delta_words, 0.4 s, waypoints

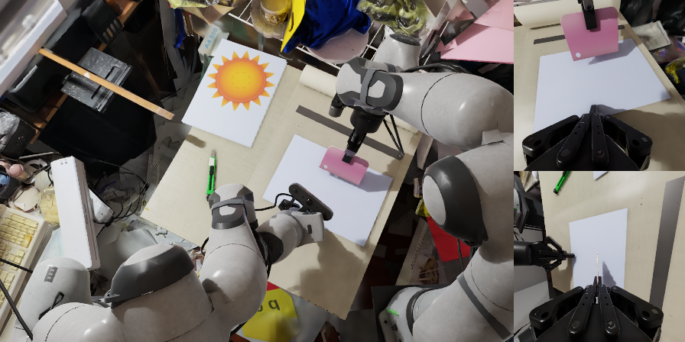R 241 1120 414, -21 87 -44, 39 49 78, 3. L 134 1190 280, 34 85 41, 75 1 -66, 0. Camera 1207, 0 95 32, 100 0 0

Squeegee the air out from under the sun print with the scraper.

R left 6 down 12 near 74 tipnear 1 tipleft 1 close 3 L down 11 tipaway 0 close 1
